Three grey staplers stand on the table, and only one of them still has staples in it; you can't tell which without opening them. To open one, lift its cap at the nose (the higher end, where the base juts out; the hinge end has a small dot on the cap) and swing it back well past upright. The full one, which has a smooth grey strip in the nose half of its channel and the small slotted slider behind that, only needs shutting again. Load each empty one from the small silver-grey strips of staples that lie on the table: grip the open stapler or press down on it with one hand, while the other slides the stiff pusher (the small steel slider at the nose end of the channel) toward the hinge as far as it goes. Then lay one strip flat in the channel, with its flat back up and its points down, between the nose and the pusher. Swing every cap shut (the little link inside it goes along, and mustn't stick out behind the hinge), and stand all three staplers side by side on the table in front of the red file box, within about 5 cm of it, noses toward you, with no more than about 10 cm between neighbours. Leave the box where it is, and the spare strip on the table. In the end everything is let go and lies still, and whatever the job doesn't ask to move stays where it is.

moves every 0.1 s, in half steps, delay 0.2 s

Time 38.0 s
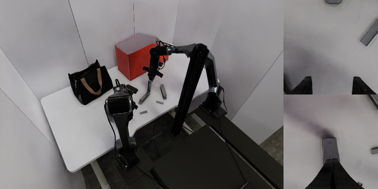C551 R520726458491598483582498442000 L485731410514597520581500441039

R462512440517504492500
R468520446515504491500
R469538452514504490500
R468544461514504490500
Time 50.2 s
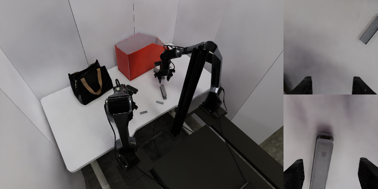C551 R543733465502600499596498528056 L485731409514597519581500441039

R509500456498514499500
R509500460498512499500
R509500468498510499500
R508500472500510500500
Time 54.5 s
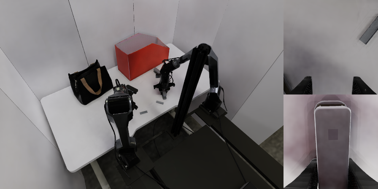C551 R543750452502600499599498511027 L485731409514597519581500441039

R503504499
R503504499
R503502499
R502502501
hold
R498472499500502500490
R494444498
R474438488500520500490
R450434482502536504490
R429448474503548507490
R422462467503550507490
R424476463500552504490
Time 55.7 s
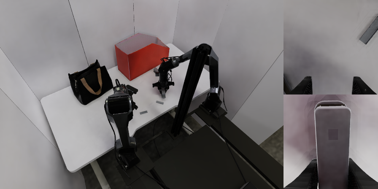C551 R540745451505600499600495499027 L485731409514597519581500441039

R425482462501552503490
R426480460500554504490
R426480460500552504490
R446478470498538503490
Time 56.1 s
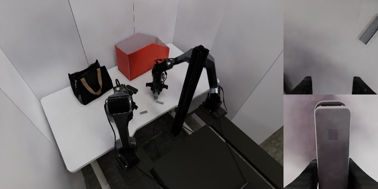C551 R529744446505600500596496472027 L485731409514597519581500441039

R453484473498534503490
R459490474498532503490
R461492475498528503490
R469496478498518503490
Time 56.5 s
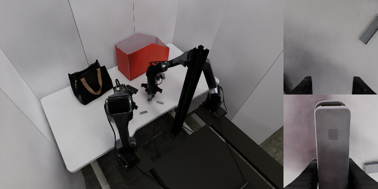C551 R521744443505600500589496454027 L485731409514597519581500441039

R476496482497510505490
R481496485498506506490
R481492488498504506490
R479492489499504509490
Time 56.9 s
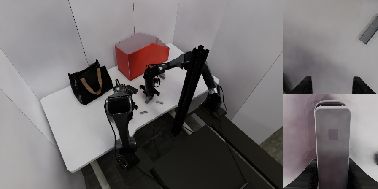C551 R518748441506600500583495445027 L485731409514597519581500441039

R480494490497502508490
R480496490499502509490
R485498490498502506490
R484500492498502506490
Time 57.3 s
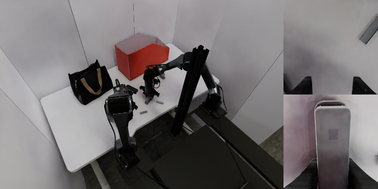C551 R518749440507600500582494444027 L485731409514597519581500441039

R488498490498502506519
R488498490500502504519
R488498490498502503516
R489496491
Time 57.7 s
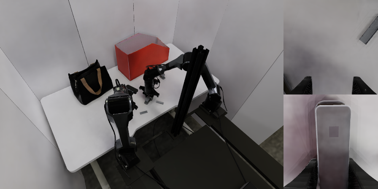C551 R517749440505600500582495444036 L485731409514597519581500441039

R491496492
R491496492
R491496492
R492496495
R494496494
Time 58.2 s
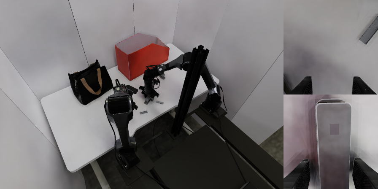C551 R517749440505600500582496443044 L485731409514597519581500441039

R496496495
R496496495
R497498498
hold
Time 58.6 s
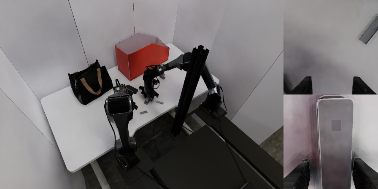C551 R517749440505600499582496443045 L485731409514597519581500441039

hold
hold
R499468502
R500438500
R504414509501500503500 L516502515504498498500
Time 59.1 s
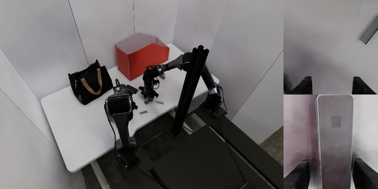C551 R516749439504600499582496443045 L485731409514597519581500441039

R514398516500500504500 L533502530508498495500
R519400522 L544504540510498492500
R533424542498500503500 L556502557515496491508
R544446561496500502500 L563500569519496488508
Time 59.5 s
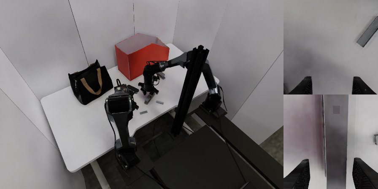C551 R515740439502600499582498443045 L487732409515597519581499441039

R554460572496500502500 L570500573519496488505
R548474554 L552498559515496491500
R551478551497500501500 L553498558515496491505
R553478558496500502500 L558500561516496489505
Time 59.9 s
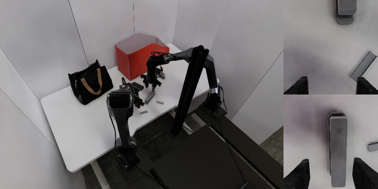C551 R520730448498600497582500443045 L497733419520594526581499442047

R558476565495498504500 L569500570519496488500
R547480553 L552498557516496489500
R547480553496498502505 L531496536511496493500
R552478557496498502505 L513494520507496497500
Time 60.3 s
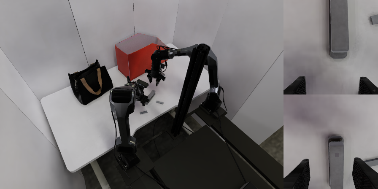C551 R526728458496600495582500442045 L506734427524591532582499443051

R556476561495498504500 L508494514
R550480548 L506494513
R544484540 L504496512
R541484533497500501500 L504496509
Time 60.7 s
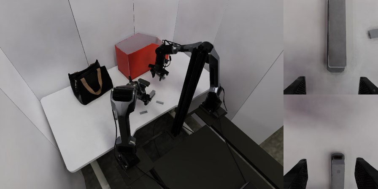C551 R532725467493600493582502443049 L508734429526590535583498444052

R538484529 L502496508
R534482529497500501500 L501496506
R528484523 L501498503
R524484518
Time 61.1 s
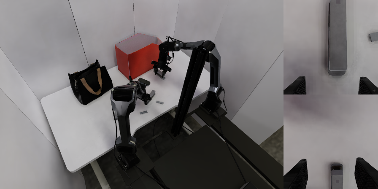C551 R536724473492599492582502442049 L508734430525590536583499444052

R520484517499498502500
R520484517
R520482517
R520482517
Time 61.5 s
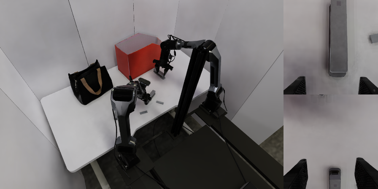C551 R539724475492599491582502443049 L508733430525590536583499444052

R516484512
R512486508
R510488504
R510488504
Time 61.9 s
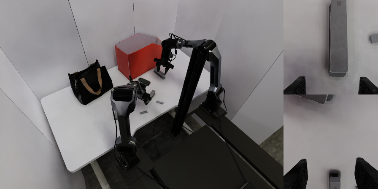C551 R540723477491599491582502443049 L508733430525590536583499444052

R508488503
R504490500
R502494501
hold
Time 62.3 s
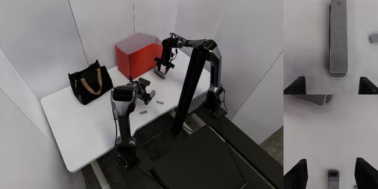C551 R541722478491599490582502443049 L508733430525590536583499444052

hold
hold
L505498503
L511496505
L515496507
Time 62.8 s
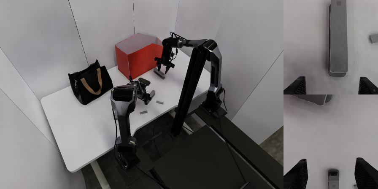C551 R541721478491599490582502443049 L508733430525590536583499444052

L516494508
L518494509
L515496507
L508498503
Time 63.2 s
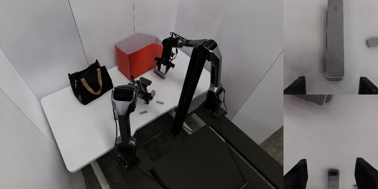C551 R541721478491599490582502443049 L510733431525590537583500444052

hold
hold
hold
L506524506
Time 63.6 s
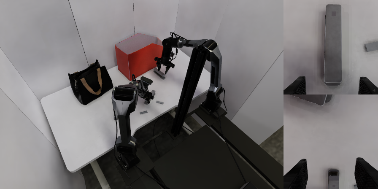C551 R541721478491599490582502443049 L512732432525589537583500445052

L511548512
L513556513
L511552516503498499500
L508536514
L504526509
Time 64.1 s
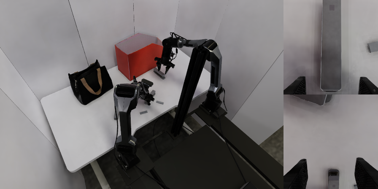C551 R541721478491599490582502443049 L513740433525590535583499444052

L502512504503500499465
L502506501500500500465
L500504500500500500479
L498504499500500500495
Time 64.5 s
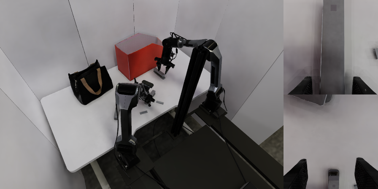C551 R541721478491599490582502443049 L514743435525590536583499445031

L498502499500500500495
L498502499500500500495
L500492500487500509505
L500480500475500517500
L501468503465498525500
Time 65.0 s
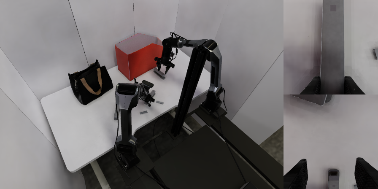C551 R541721478491599490582502443049 L514743435525590536584499445022

L499464502460498529500
L500466500457498530500
L499466502457498530500
L497478498470498521500
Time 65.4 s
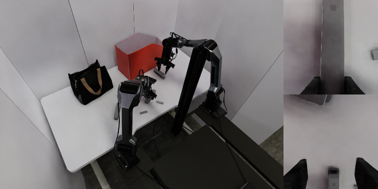C551 R541721478491599490582502443049 L515739437514597520583499444022

L493488493483498513500
L492496490494498506500
L491498492
L493498493
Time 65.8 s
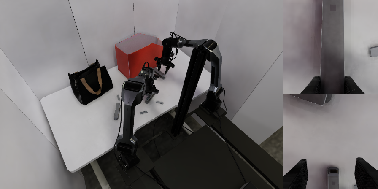C551 R541721478491599490582502443049 L516736438505600507583500445022

L494498491
L494498491
L494498494
L496498495
L498498496
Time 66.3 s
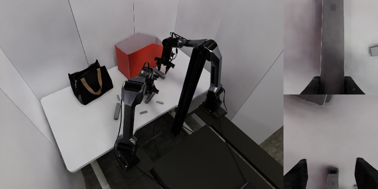C551 R541721478491599490582502443049 L515736438504600506584500445022

hold
hold
hold
hold
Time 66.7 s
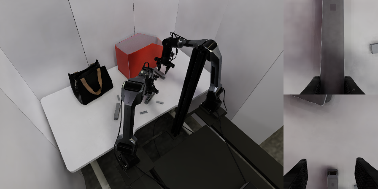C551 R541721478491599490582502443049 L515736437503600505584500445022

L500500500500500500514
L500500500500500500510
L501500503500500500505
L501498506
L503498507
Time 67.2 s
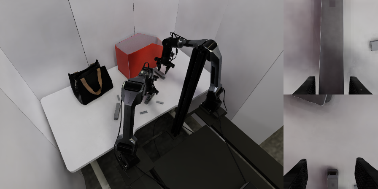C551 R541721478491599490582502443049 L515736436503600504584500445033

L503498507
L488486485515500491500
L475476465528500482500
L474504467537500476500
L481536481542500472500
L498546506544500471500
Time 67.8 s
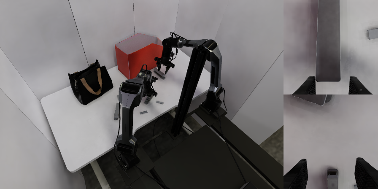C551 R541721478491599490582502443049 L512734431507599511584500445032

L509536523544500471500
L510506530533498481477
L503484528523496491477
L503462525511496498488
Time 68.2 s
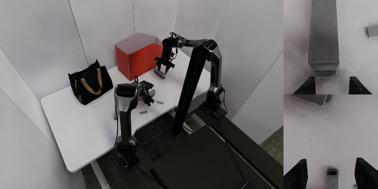C551 R541721478491599490582502443049 L512741429521594527583497444032

L506448525506498499500
L517434537
L529428544
L530438543
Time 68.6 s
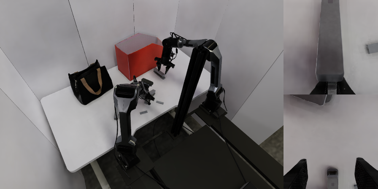C551 R541721478491599490582502443049 L513736433525590536583499445008

L533450549
L538462555
L542470557
L546486562
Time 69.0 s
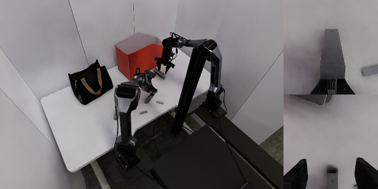C551 R541721478491599490582502443049 L518726442525589537583500445008

L548498566
L544506561
L542516557
L542524557
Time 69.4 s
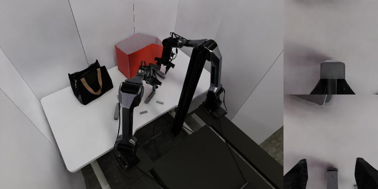C551 R541721478491599490582502443049 L525723453525590537583500445008

L535528549
L529530537
L503530495
L484530462
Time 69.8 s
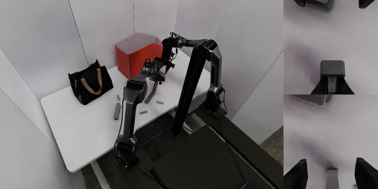C551 R541721478491599490582502443049 L531726462524590537584500445007

R494500487494500506500 L469528437500500500507
R487500473488498511500 L463520436503500499507
R482500465486498515500 L461512442507498497500
R480500457481498514500 L459512441507498497505
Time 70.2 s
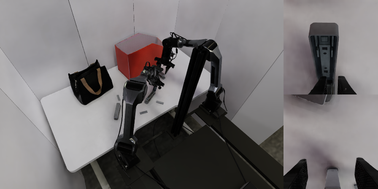C551 R541721478491599490582502443049 L529732456523591533583499445010

R480500454480498513500 L460514439507498497505
R478500456481498512500 L463514443507500497500
R486502465486498508500 L473508464507498497500
R494502475491498504500 L477504473507498497500
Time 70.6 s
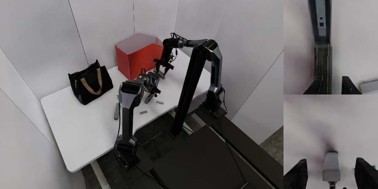C551 R537721472483596480582503443049 L522735442523591534583499445018

R499504483493498500500 L479502477506498499500
R501504487 L479504477
R503504488 L481504481
R502504489 L484502485
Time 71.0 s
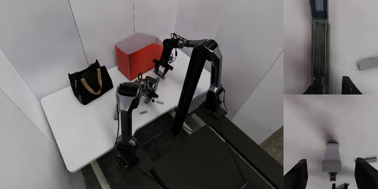C551 R536721469480595477582504443049 L519736436524591534583499445018

R503504492 L486502489
R503504492 L488500490
R500504496 L488500492
R501502498 L488500492
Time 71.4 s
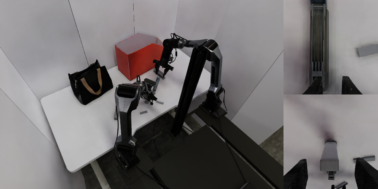C551 R536721469480595475583503444049 L517738432524591534583499444018

L488500492
L490500496
L492498502
L494498506
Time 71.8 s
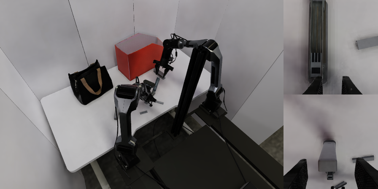C551 R536721468480595475583502444049 L515738430524591534583499444018

L496496507
L496496507
L497498505
L495498504
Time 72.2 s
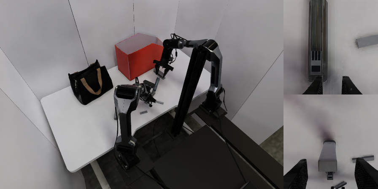C551 R536721468480595475583502444049 L515738429525591535583499444018

hold
hold
hold
hold
